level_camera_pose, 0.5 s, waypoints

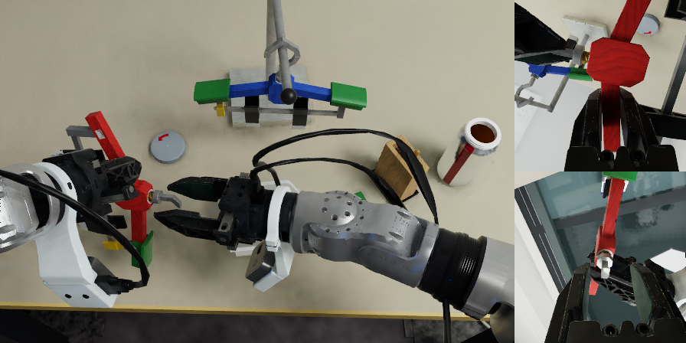R -88 489 220, -96 19 22, -26 -24 -93, 34. L -135 475 251, 36 71 61, -91 42 5, 14. Camera 670, 0 89 46, 100 0 0
R478622305404519522474476407034 L466619313536571561409542505014

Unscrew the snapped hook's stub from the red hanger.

R479623305404519522474473407044 L466619313536571561409542505000
